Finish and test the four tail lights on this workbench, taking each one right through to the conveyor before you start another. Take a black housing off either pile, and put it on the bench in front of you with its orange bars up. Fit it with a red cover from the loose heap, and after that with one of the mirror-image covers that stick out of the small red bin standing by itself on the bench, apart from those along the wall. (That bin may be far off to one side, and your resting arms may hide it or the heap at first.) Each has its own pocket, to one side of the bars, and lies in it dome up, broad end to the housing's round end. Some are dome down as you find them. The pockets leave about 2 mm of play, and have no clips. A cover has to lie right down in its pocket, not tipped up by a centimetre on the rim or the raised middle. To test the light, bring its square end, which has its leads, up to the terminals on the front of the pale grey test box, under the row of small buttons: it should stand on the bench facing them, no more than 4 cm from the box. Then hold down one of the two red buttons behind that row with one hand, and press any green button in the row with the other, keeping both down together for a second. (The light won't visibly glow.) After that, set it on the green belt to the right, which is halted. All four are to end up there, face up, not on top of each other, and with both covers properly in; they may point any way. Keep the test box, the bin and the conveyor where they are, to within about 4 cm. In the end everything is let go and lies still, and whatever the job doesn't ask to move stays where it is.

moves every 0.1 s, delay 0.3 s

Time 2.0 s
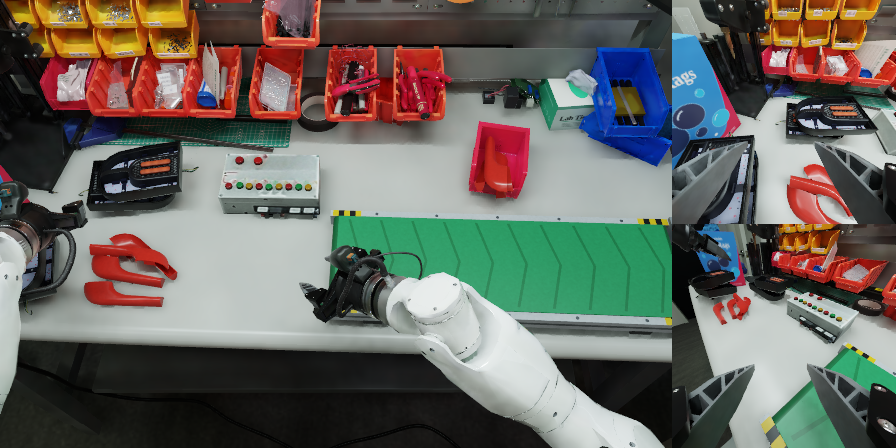C556 R480718370436553556566501575061e585711289 L365705399490560579599501512077e378688266

L477503490493497500500
Re514479505 L479504490492498499500
Re516475506 L478503490492498499500
R504501502 L482500492495498499500
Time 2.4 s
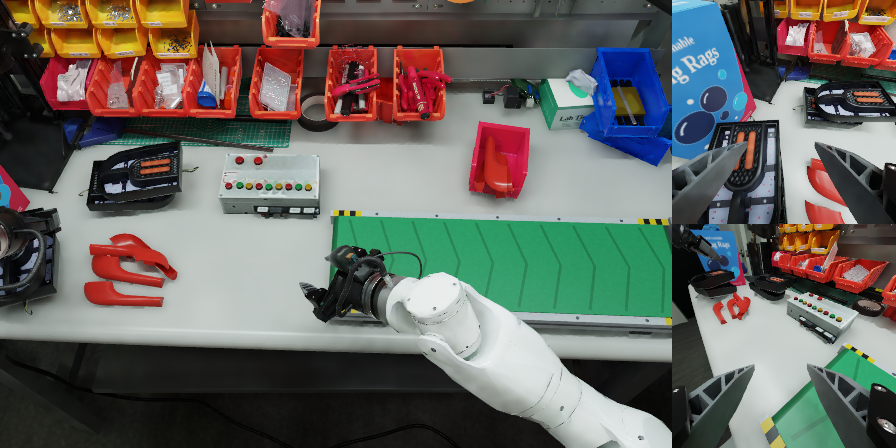C556 R481718371436553556566500575061e588706290 L355708394490571570599500514077e374673267

L482500492495498500500
L486500494496498500500
Re510481504 L490500496496499500500
Re511478504 L492501497497499499500
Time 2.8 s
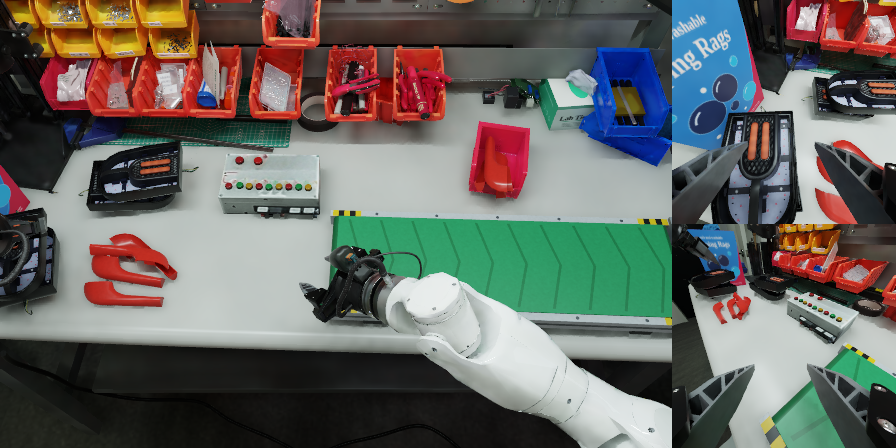C556 R481718371437553556566499575061e591701291 L349709391490577563599500516077e374664268

R503500502 L492500497497499499500
L492501496
L492501496497499500500
Re506486502 L494501497
